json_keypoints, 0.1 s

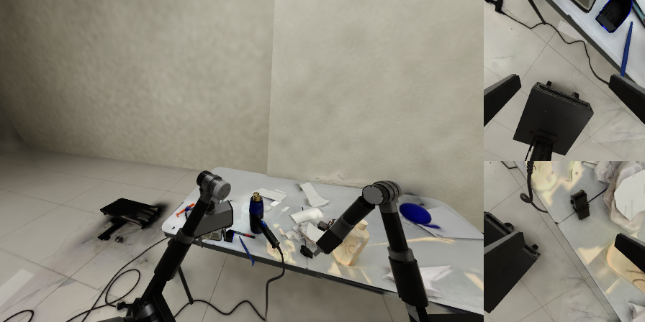R 538 -268 145, 22 18 -96, 65 -76 0, 82. L 559 137 146, 8 4 -100, 42 -91 0, 82. Base. Camera 130 0 696, 90 4 -44, 3 -100 -3
{"right": {"points": [511.8, -289.5, 260.6, 504.7, -229.3, 145.2, 570.6, -306.9, 145.6]}, "left": {"points": [548.9, 131.9, 266.0, 580.3, 90.4, 146.4, 537.4, 182.9, 146.5]}, "base": [0.0, 0.0, 0.000]}

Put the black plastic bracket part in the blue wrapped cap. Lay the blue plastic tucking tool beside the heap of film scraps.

{"right": {"points": [511.9, -289.4, 260.6, 504.9, -229.2, 145.1, 570.8, -306.9, 145.6]}, "left": {"points": [549.0, 131.8, 266.1, 580.2, 90.2, 146.5, 537.4, 182.7, 146.6]}, "base": [9.8, -0.9, 0.000]}
